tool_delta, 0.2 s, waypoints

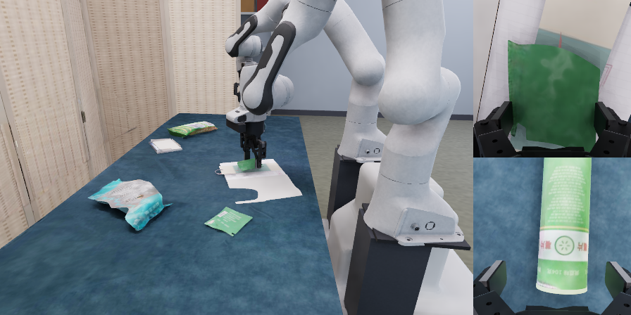R 64 349 1637, 12 95 -30, -94 2 -33, 85. L 56 435 1036, 1 100 0, -47 0 89, 68. Camera 469, 0 38 93, 100 0 0

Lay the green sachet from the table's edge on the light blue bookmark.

R486510500497503502499 L500501502500502498483
